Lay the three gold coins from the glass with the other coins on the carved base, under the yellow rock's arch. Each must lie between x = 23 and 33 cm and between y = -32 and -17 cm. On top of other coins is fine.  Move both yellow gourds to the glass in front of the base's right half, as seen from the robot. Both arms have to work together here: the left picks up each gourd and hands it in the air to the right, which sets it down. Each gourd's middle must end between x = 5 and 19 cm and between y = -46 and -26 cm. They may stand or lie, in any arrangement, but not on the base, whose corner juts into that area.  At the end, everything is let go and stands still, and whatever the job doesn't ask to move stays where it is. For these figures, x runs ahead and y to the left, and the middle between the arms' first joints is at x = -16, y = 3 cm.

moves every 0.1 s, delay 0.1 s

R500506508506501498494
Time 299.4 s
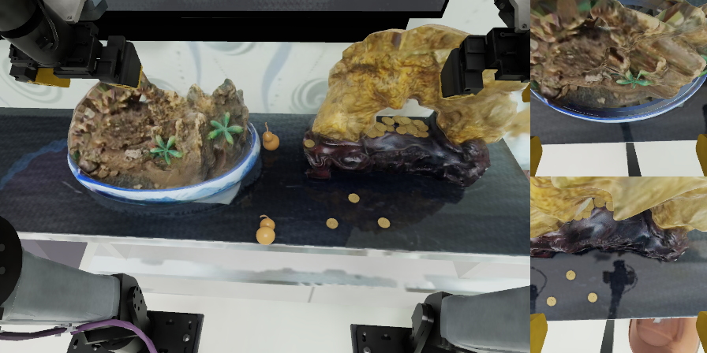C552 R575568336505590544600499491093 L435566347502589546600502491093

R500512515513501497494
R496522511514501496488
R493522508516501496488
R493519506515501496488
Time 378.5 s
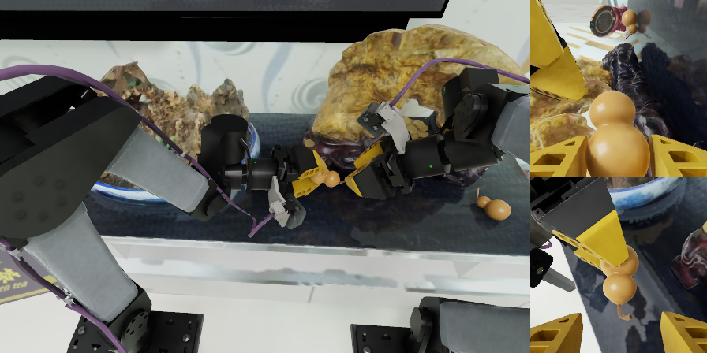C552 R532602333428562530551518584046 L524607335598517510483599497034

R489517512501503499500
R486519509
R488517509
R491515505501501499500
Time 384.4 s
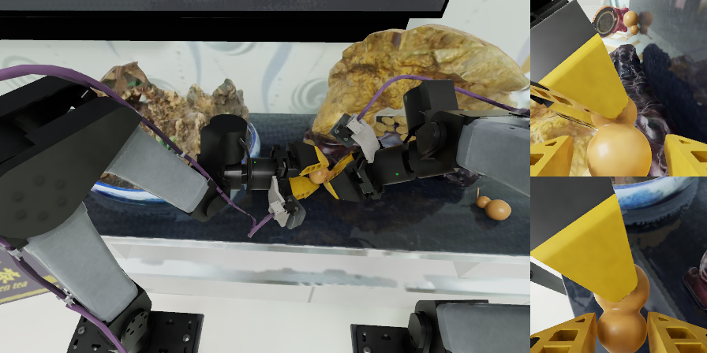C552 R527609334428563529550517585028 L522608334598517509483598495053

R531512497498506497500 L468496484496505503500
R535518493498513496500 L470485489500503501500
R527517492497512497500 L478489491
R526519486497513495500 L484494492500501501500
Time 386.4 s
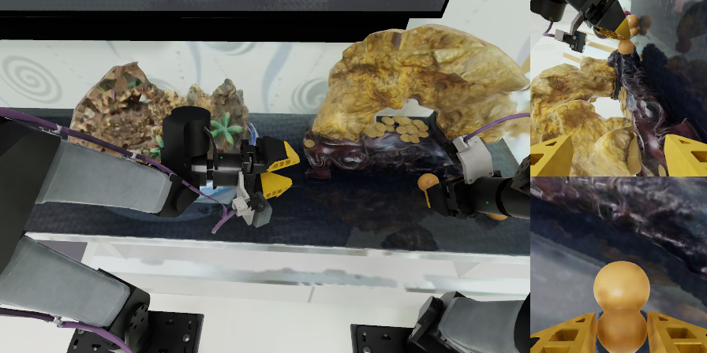C552 R580621333479574564595500531029 L511602333598517508484599495053

R541526499498517494500 L500497503
R528528497498513496500 L500497503
R516529495497509498500 L500497503
R508530493496506500500 L500497503
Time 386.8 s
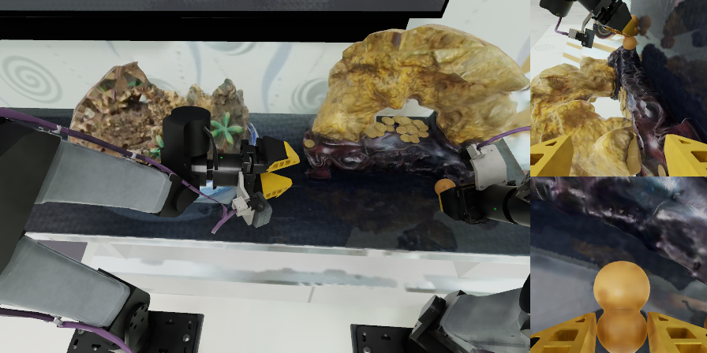C552 R588627333489575565598497521029 L511602333598517508484599495053

R507526493496505501500 L500497503
R505522492496505501500 L500498503
R503520491495505501500 L500499502
R501520490495504502500
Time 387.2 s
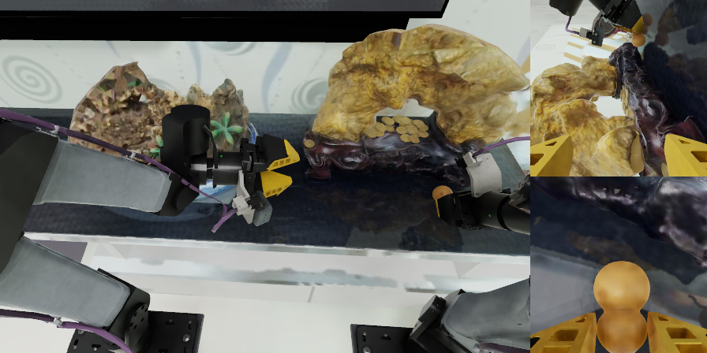C552 R588630332489576564598498520029 L511601334598516509484599496053

R501519490495504502500
R500515493496503502500
R499511494497502502500
R499508496498501502500
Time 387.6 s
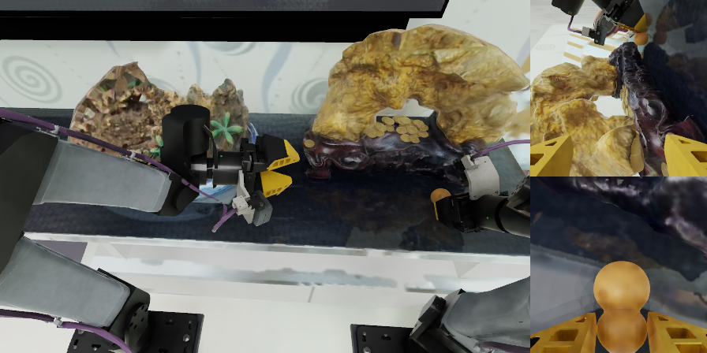C552 R588631332488576564598499520029 L511601334598516509484599497053

R499508496
R499508496
R499508496
R499508496
R499508496
R499507496
R499506496
R499506496
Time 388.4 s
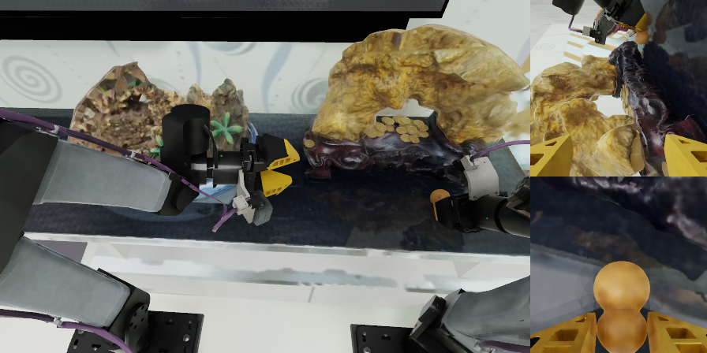C552 R588632332487577563598500520029 L511601334598516509484599497053

R499506496
R499506496
R499506496
R499506496
R500504498
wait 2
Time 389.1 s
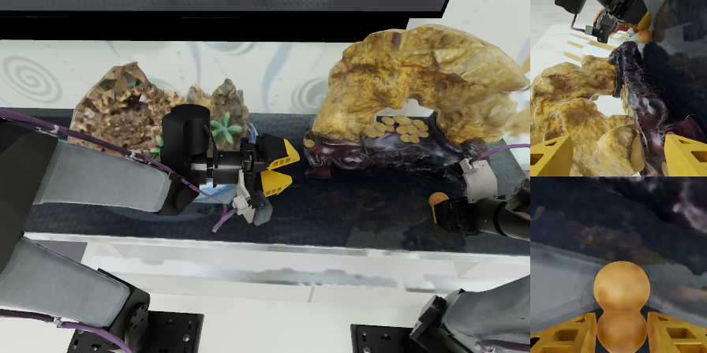C552 R587633331487577562598501519029 L511601334598516509484599497053

hold
R501500500500500499522
R501500500500500499522
R501500500500500499513
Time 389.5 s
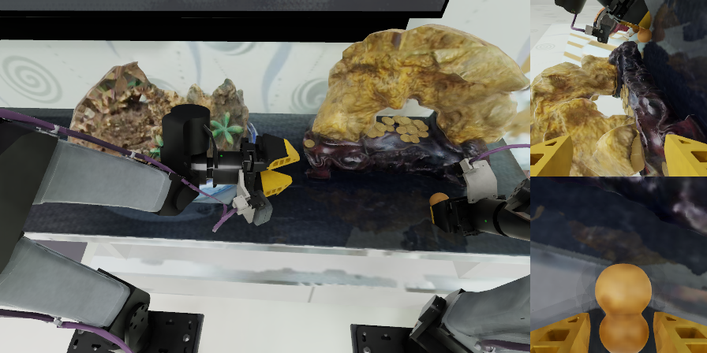C552 R587633331487577562598501519050 L511601334598516509484599497053

hold
hold
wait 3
R495491490499498503500
R489482481498496506500
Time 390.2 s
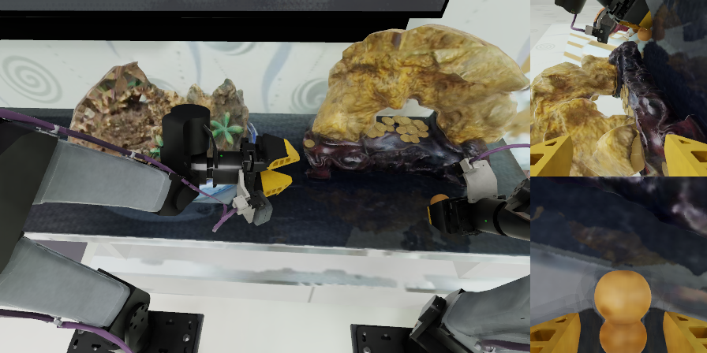C552 R588633331487577562598501519050 L511601334598516509484599497054

R489468476498496506500
R490455478500496505500
R497452487502496501500
R499456491503497500500
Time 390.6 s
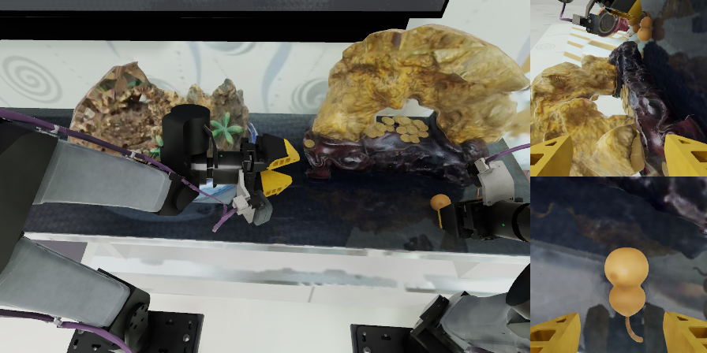C552 R589623325487577562598502518050 L511601334598516510484599497053

R497469495502497500500
R496477497502498501500
R496487499
R497492500501499501500
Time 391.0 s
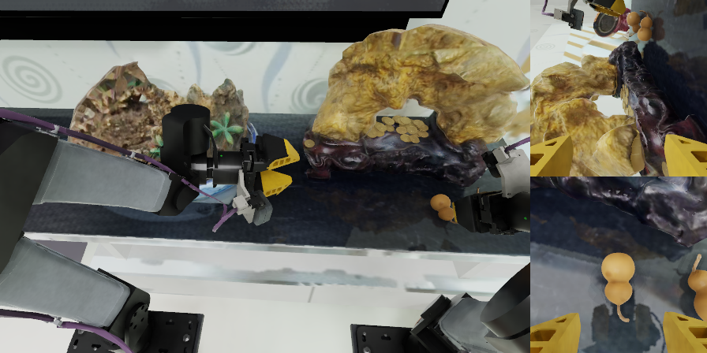C552 R590618323488577563598501518050 L511601334598516510484599497053

R499495501501499500500
R499496501
R498497500
R498497500
R498496500
R498497500
R498497500
R498497500
R498497500
R498497500
R498497500
R498497500
R498497501
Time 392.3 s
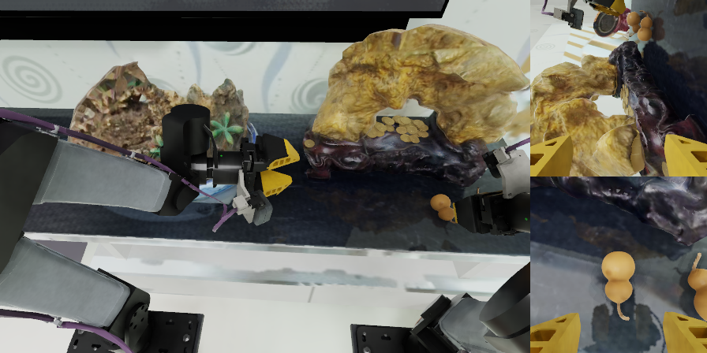C552 R590618323488577563598500519050 L511601334598516510484599497054

R498497501
R499497501
R499497501
R499497501
R499497501
R499497501
R499497501
R500497501
R500497501
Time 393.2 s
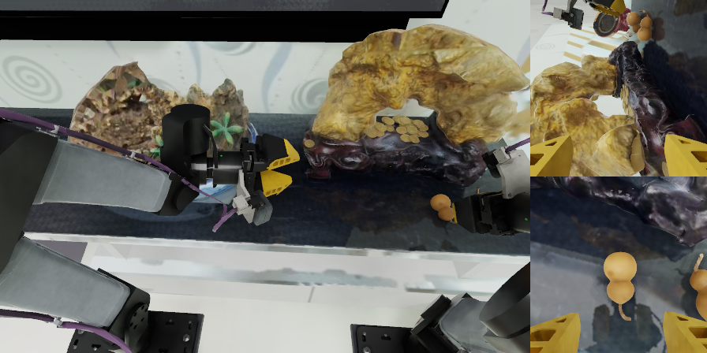C552 R589618323487577563598501519050 L511601334598516510484599497054

R501497501
R501497501
R501497501
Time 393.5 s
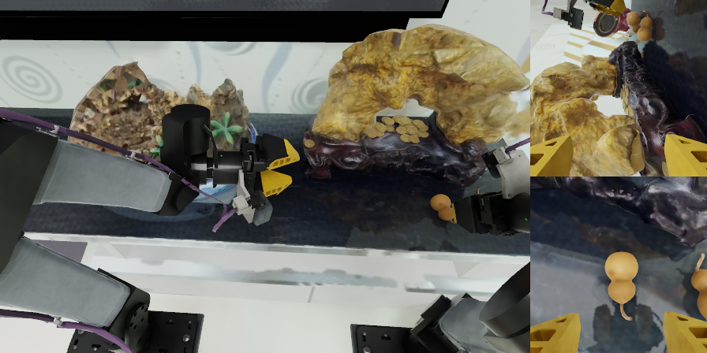C552 R589618323487577563598501519050 L511601334598516510484599497054

done
